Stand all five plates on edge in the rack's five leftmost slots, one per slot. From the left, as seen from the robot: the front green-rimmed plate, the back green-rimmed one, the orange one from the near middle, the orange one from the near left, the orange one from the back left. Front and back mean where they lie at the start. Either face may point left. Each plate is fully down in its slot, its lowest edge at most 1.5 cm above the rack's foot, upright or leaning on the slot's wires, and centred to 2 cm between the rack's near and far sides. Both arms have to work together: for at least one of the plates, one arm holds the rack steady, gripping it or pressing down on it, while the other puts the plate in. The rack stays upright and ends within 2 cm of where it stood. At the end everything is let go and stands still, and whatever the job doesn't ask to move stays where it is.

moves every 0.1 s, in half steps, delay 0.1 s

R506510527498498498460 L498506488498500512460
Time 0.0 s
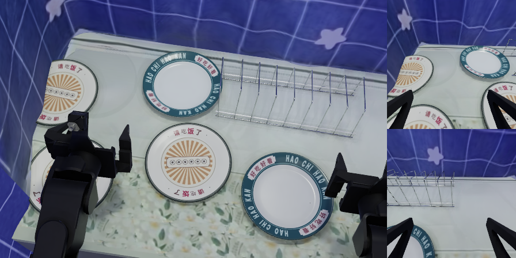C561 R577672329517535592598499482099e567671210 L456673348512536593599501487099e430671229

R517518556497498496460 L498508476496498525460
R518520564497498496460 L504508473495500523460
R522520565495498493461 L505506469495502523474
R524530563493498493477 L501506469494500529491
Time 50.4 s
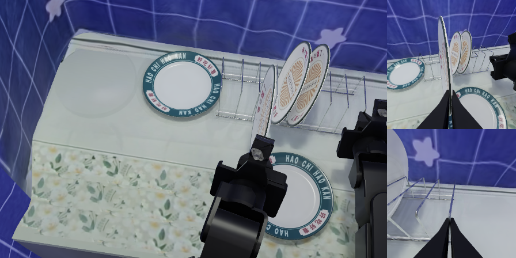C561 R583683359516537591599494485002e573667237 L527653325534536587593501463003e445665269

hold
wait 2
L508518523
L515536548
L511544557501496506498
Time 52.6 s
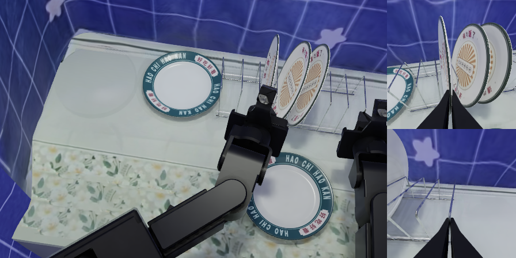C561 R583683359516537591599494485002e573667237 L534673358534535587593500463003e452658282

L497520507
L497524507
L493520505
L490518503
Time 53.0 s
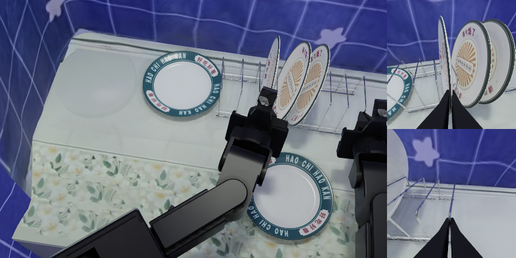C561 R583683359516537591599494485002e573667237 L535674359535534587593500463003e453658282

L490518503e495496507
L490516503e495496507
L490516503
L492514501
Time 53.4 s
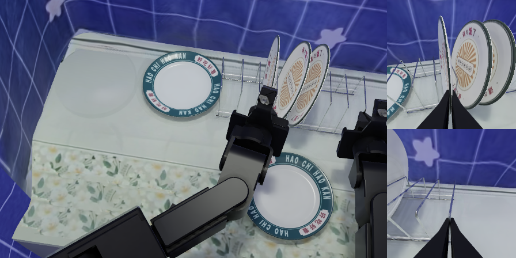C561 R583683359516537591599494485002e573667237 L536674359535535587593499463003e453658282

L492514501
L492512499
L496512499
L496510499
L496510499
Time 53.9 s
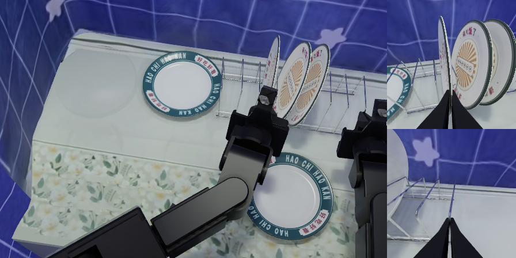C561 R583683359516537591599494485002e573667237 L536674359535535587593499463003e453658282

L496506499
L498504500
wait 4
L498500500500500500514
L498500500500500500514
L498500500500500500512
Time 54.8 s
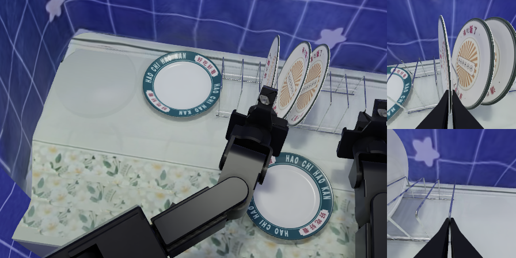C561 R583683359516537591599494485002e573667237 L535676360534536587593501463014e453658283

L504492499
L506492499
L506492499
L506492499
L496484474
L486476449
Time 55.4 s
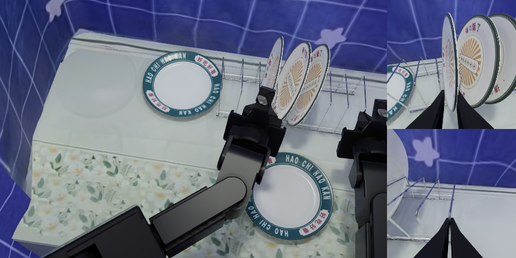C561 R583683359516537591599494485002e573667237 L534676359533537587594501465015e451658282

L485468427504504497523
L485476425502504498523
L489476437502502498514
L497480464
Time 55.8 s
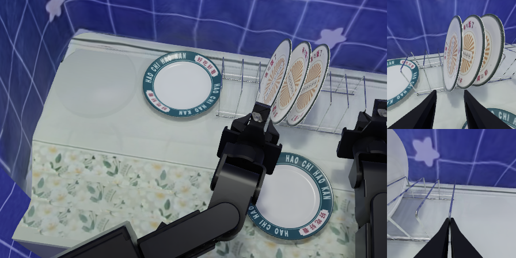C561 R583683359516537591599494485002e573667237 L530672349533537587593501465037e447660278

L499456464
L491430453
L498438462505504495500
L508464483505506493500
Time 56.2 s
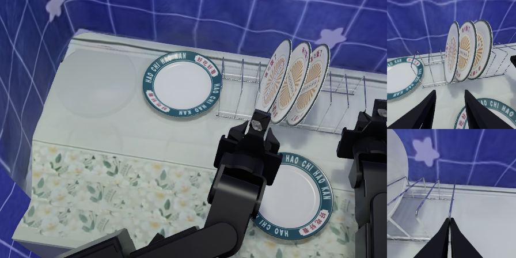C561 R583683359516537591599494485002e573667237 L529662341533536587593500464038e445661277

L499494496
L498500498
hold
hold
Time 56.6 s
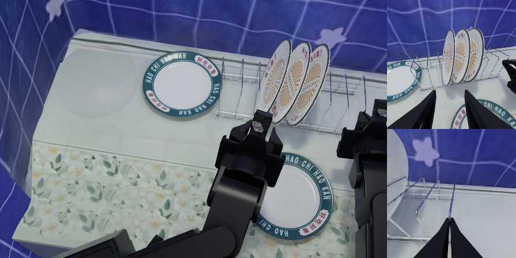C561 R583683359516537591599494485002e573667237 L529662340534535587593500464038e445661277

hold
hold
hold
hold
hold
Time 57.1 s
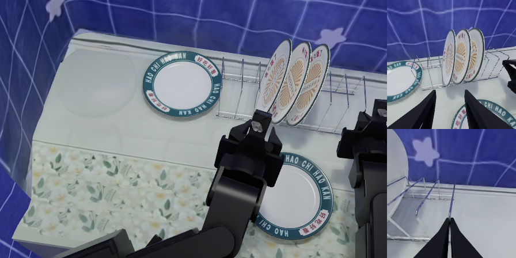C561 R583683359516537591599494485002e573667237 L529662340534535587593500464038e445661277

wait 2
L498498502502500502500e500500498
L497492509509500505500e497502496
L491484518518502509500e495504493
L486484526522502515500e492506487
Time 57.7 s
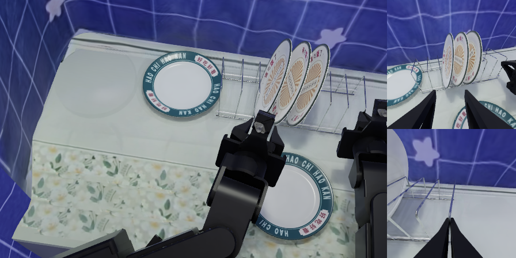C561 R583683359516537591599494485002e573667237 L530659341536530588592506461038e444661277

L475484536525500520500e487508484
L472490541528500528500e487508482
L468500543529500534500e485508480
L464516542527502543500e482510476
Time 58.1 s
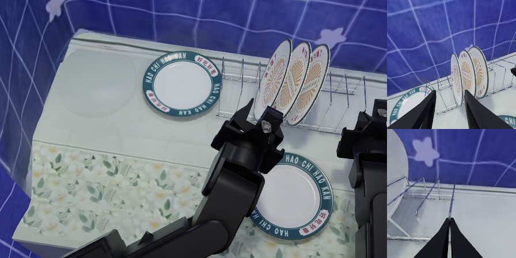C561 R583683359516537591599494485002e573667237 L528652346536514592587531461038e442662274

L460528542526502549500e480510475
L454542543522500553500e482510474
L450560544517498558500e484510474
L442574543509498561500e484510472
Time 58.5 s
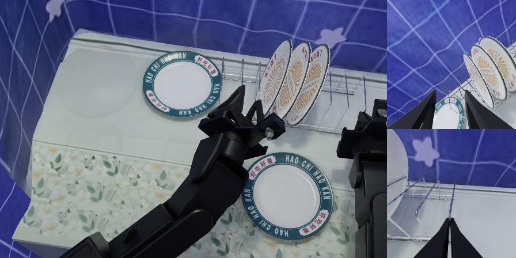C561 R583683359516537591599494485002e573667237 L522655353536508593565569469038e439664269

L433588540503498562500e484510472
L422596536497496561500e482508472
L416604531491494560500e484508474
L411602525488492554500e486508476
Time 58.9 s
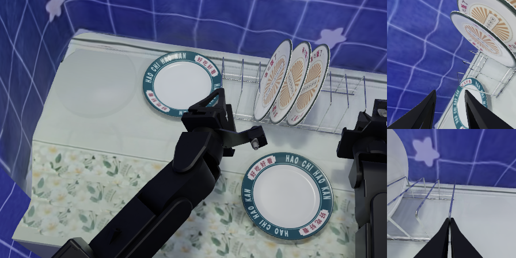C561 R583683359516537591599494485002e573667237 L510670359531521593527591470038e436666265

L410596520485492549500e489506477
L413588513484492543500e489506479
L423574510487490534500e491504483
L438560505488492526500e494504487
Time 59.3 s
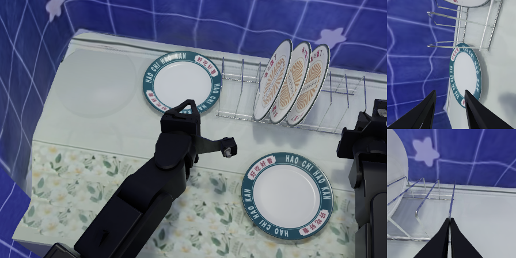C561 R583683359516537591599494485002e573667237 L495684362518535592500593464038e434667261

L460544500490496516500e497502490
L478526499495496505500e499502494
L488518500
L490516501
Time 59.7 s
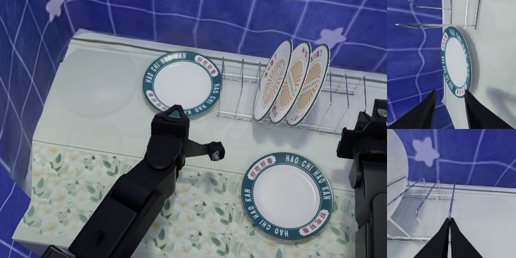C561 R583683359516537591599494485002e573667237 L491688362515539591495592461038e433667260

L490516501
L490516501
L494512499
L498508498
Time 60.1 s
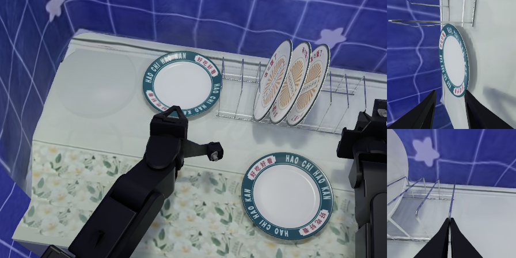C561 R583683359516537591599494485002e573667237 L490689362514540590495592460038e433667260

L498504500
hold
hold
hold
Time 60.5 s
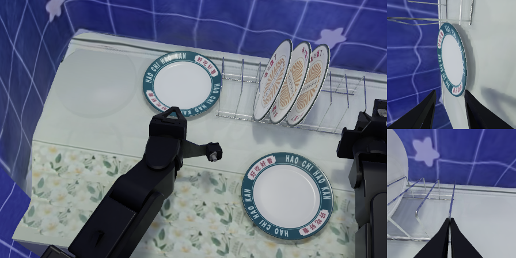C561 R583683359516537591599494485002e573667237 L490690362514541590495591460038e433667260

hold
L501518506
L500538512
L498544516
L501534520
L508510527
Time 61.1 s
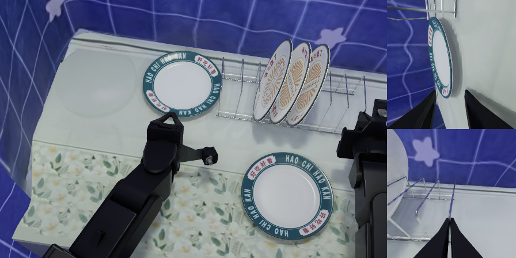C561 R583683359516537591599494485002e573667237 L487698363513541590495591459038e434667261

L513496534
L513496534
L512496528
L512496527
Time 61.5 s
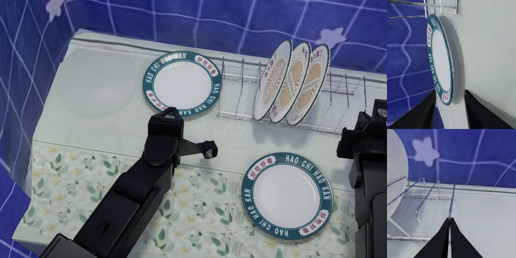C561 R583683359516537591599494485002e573667237 L488698368513541590495591460038e435666264

L511496519
L511496519
L511496519
L511496523
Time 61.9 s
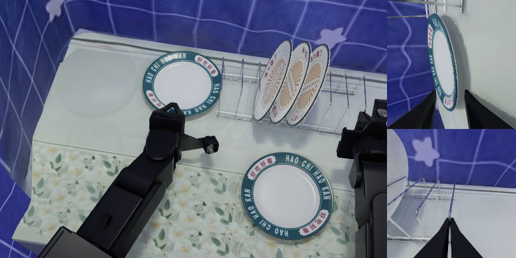C561 R583683359516537591599494485002e573667237 L489698370513541590495591460038e436665266

L509496523
L509496517
L508496511
L507496507
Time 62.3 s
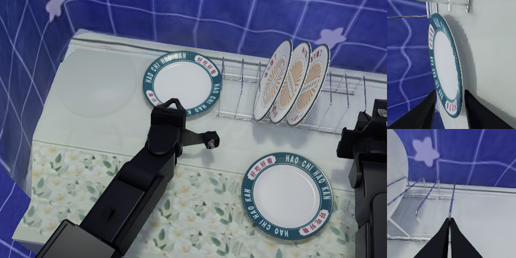C561 R583683359516537591599494485002e573667237 L489699373513541590495591460038e437664269

L507496507
L507496505
L505496503
L505496503
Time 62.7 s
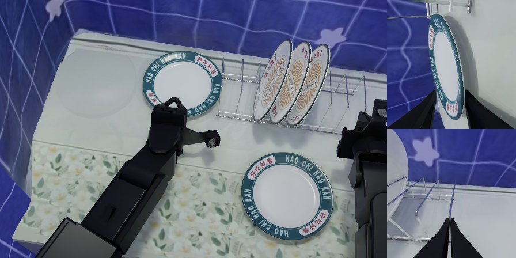C561 R583683359516537591599494485002e573667237 L490699373513541590494591459038e437664269

L505496503
L502496502
L502496500
L502496500
L502496500
L502496500
L502496500
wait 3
L500500500500500500462
L500500500500500500462
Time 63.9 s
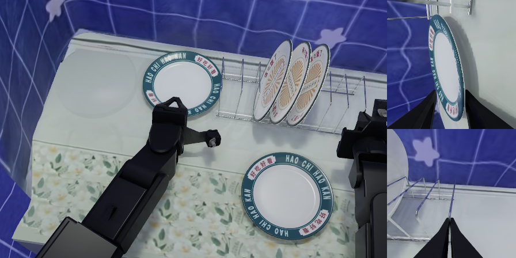C561 R583683359516537591599494485002e573667237 L490699373513541590494591459024e438664269

L500498500500500500476
hold
hold
L500496502
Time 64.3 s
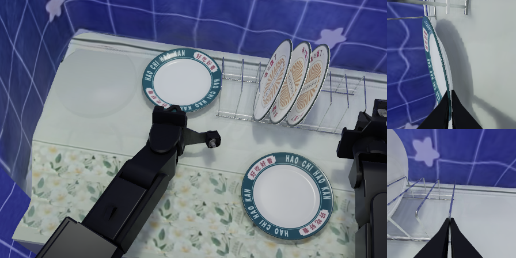C561 R583683359516537591599494485002e573667237 L490699373513542590494591458002e437664269

hold
L481480505
L459464508
L454430505
L447414496
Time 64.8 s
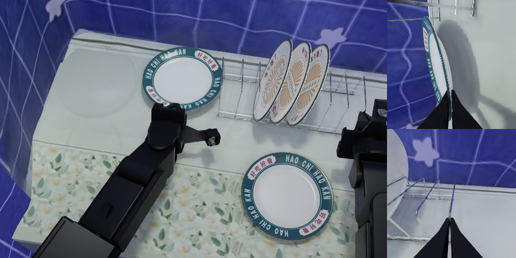C561 R583683359516537591599494485002e573667237 L487694374514544589493590457002e435664269

L466392487508500499498
L484386474506502497498
L486384472506500497498
L482378474508500497498
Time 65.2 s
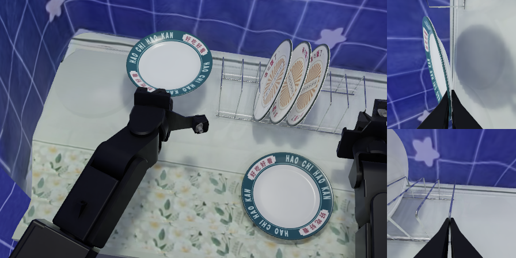C561 R583683359516537591599494485002e573667237 L483675370513543589493590457002e430663268

L485420484506500497498
L488460498508500499498
L490498500
L490504500
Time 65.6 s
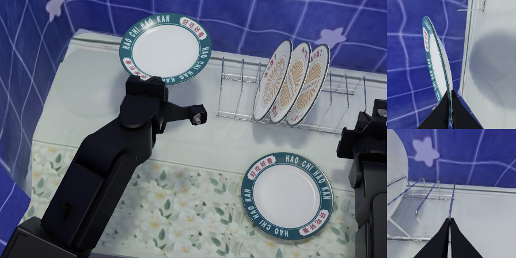C561 R583683359516537591599494485002e573667237 L482665368514540590495592460002e428663268

L490504500
L490504500
L492504499
hold
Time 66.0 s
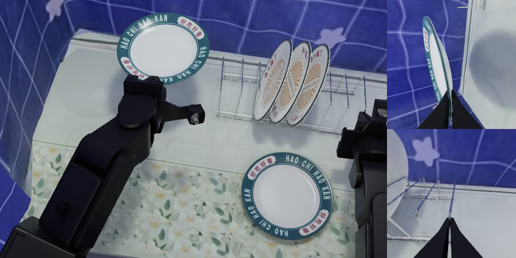C561 R583683359516537591599494485002e573667237 L481665368514540590494591460002e428663268

hold
hold
L506498497499500496498e502502500
L521488493502500488498e506502497
L544472485507502477498e509504495
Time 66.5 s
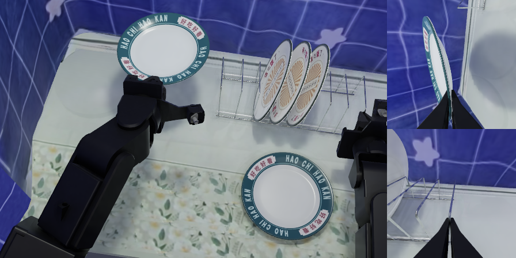C561 R583683359516537591599494485002e573667237 L482664368515539591498592461002e428663268

L567458474509504464498e513508492
L583450459507504454498e517510489
L588444450504502447498e522512487
L590440442501502437498e528514484
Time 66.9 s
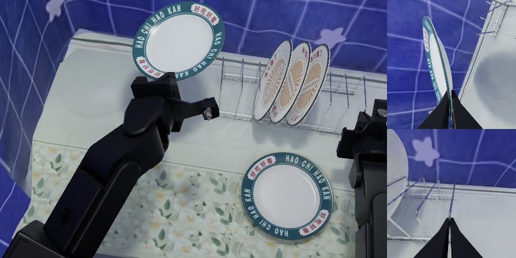C561 R583683359516537591599494485002e573667237 L491656364523530593522591465002e428663267

L584442437494500432498e530514483
L571454433484496432498e530514481
L564464430476496433498e530512481
L560476428468498434498e530512481
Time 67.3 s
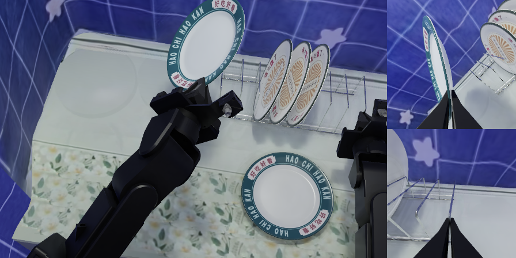C561 R583683359516537591599494485002e573667237 L506646352533524591568561459002e433666264

L556488427462498437498e530512481
L550498428459498443498e528510482
L550506428456502452498e526510484
L546508432460504460498e524508484
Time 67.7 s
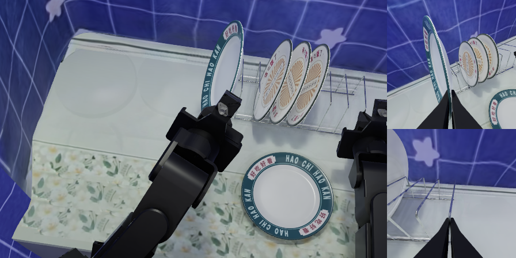C561 R583683359516537591599494485002e573667237 L514648339542537583586515450002e437667261

L542504441465504467498e522508487
L535504450472506476498e521506489
L526498468486504486498e515504492
L516496483495502493498e511502494
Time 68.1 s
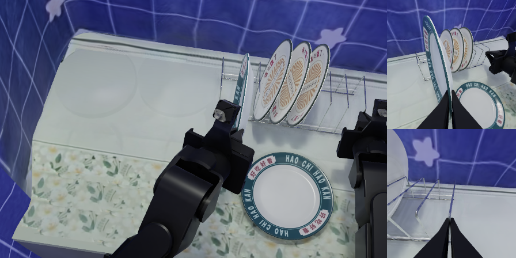C561 R583683359516537591599494485002e573667237 L519650330549546574585491449002e439668259

L513494490
L513494492
L511494492
L511494492
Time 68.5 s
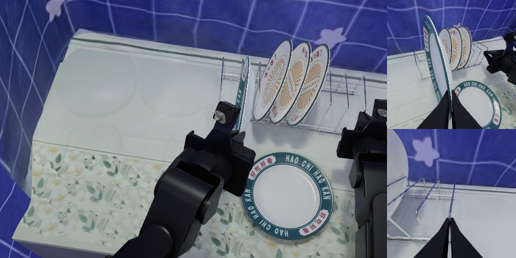C561 R583683359516537591599494485002e573667237 L519650330550546574585490449002e439668259

L509496493
L505496495
L504498497
hold
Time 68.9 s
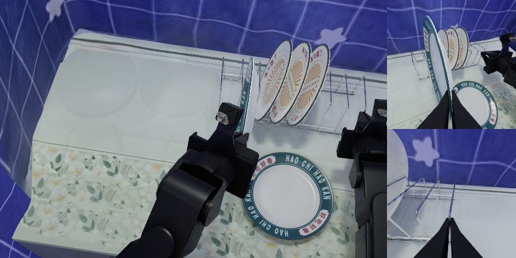C561 R583683359516537591599494485002e573667237 L520650329551545573585489448002e440669259

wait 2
L506518523
L511538547
L506552556497496505498
L500552571497494507498
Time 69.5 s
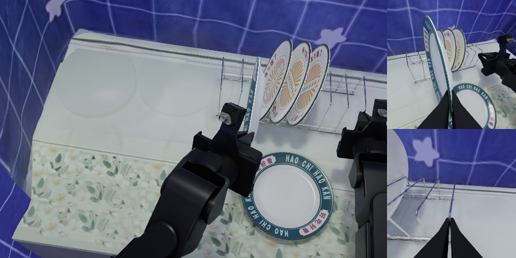C561 R583683359516537591599494485002e573667237 L523655333552545573584487448002e441668260

L506536578
L503530572
L499536573499496504498
L501540577
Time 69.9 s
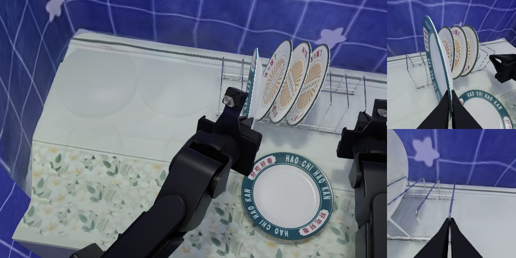C561 R583683359516537591599494485002e573667237 L525660344553544573584487447002e442666265

L499536573499496504498
L496532567497496505498
L499530559
L498528557
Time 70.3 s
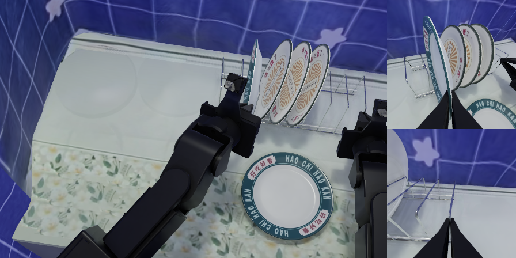C561 R583683359516537591599494485002e573667237 L526666354552545573584487448002e443664270

L495520545
L493520535
L495518531
L494516529e497488523
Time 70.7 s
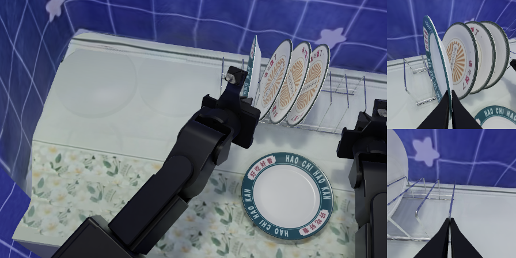C561 R583683359516537591599494485002e573667237 L526670359552545573584487448002e445663273

L494512527e495488523
L491510524
L491516518
L491518518
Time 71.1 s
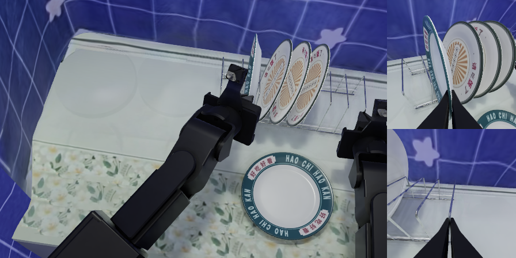C561 R583683359516537591599494485002e573667237 L527671360552544573585486448002e445662275

L490522516
L490520514
L488518512499498506498
L490518512499498506498
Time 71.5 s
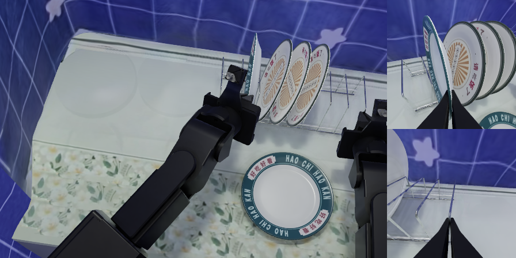C561 R583683359516537591599494485002e573667237 L527671361552543574584486448002e445662275

L490518512497498507498
L490518512497498507498
L488516512497498507498
L491516507
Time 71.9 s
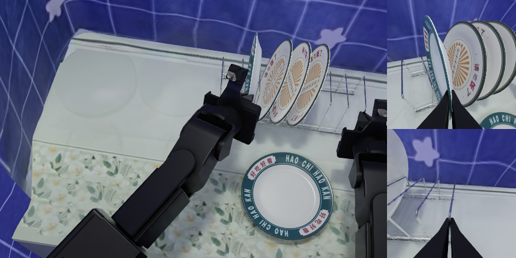C561 R583683359516537591599494485002e573667237 L527672362552544574585487448002e445662276

L494512503
L494512501
L496510501
L496506501
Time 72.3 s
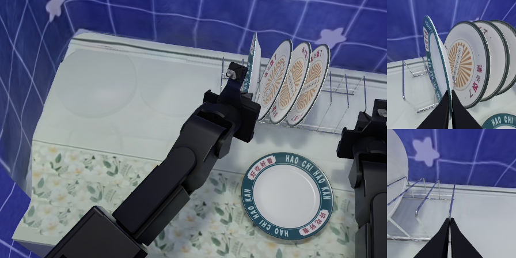C561 R583683359516537591599494485002e573667237 L527672363551544574585488448002e445661276

L496504501
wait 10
L498502500500500500514
L498502500500500500514
L498500500502500500512
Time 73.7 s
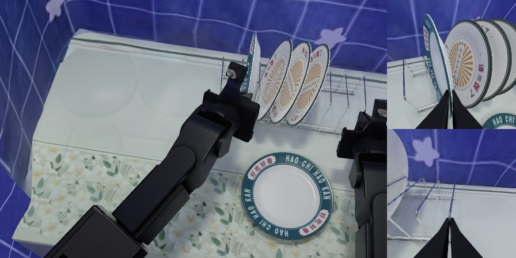C561 R583683359516537591599494485002e573667237 L526674363550546573585488449014e445661277

L508490497
L512488496
L510488497
L508490497
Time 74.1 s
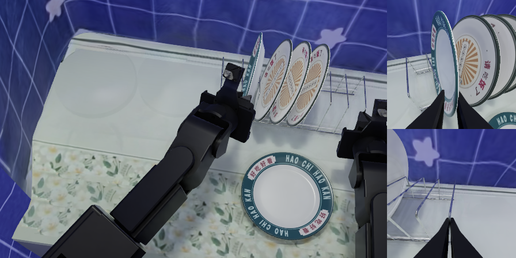C561 R583683359516537591599494485002e573667237 L525674363550546574585489449015e444662275

R500500500500500500520 L492482477
R500500500500500500520 L477472457
R500498500500500500516 L473460439502502498523
R500492502 L466458438504502497523
R500490502 L478460451506502497514
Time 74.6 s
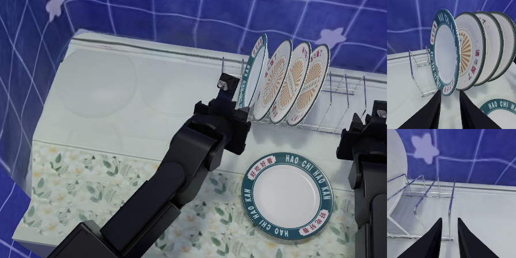C561 R584684358516538591599494485021e573668236 L521670353550547573585488449036e440664270

R495482481 L488446459
R492476461 L493434465
R491474455 L496424470505502495500
R495462466504500499519 L497452482505502495500
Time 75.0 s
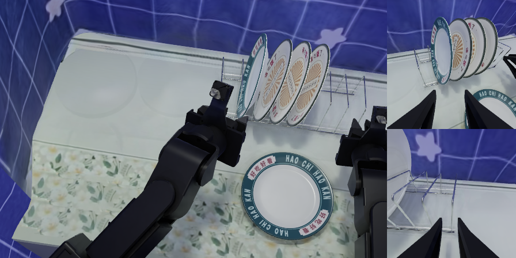C561 R581684352516540590599494486021e573668232 L519661346551546573585488449037e437665267

R499450480506500499519 L497480492
R502446486508500499512 L496498499
R506458487 L496498499
R508468487 L496496501
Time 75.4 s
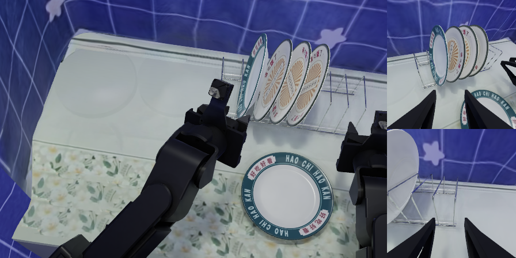C561 R580677349515538591599493486039e572669228 L519659345551545573585487448038e437665266

R508474489 L496496501
R509474491 L498496500
R509476491 L500496500
R509476491
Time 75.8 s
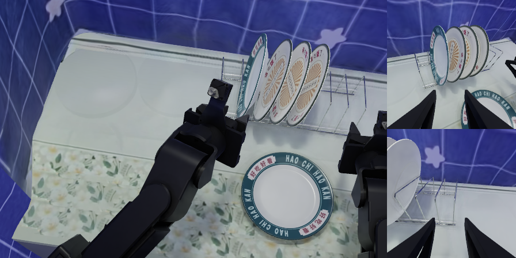C561 R579675347515538591599493486039e572669227 L519659345551545573585488448037e437665266

R511476490
R511482492
R512486496
R510490499
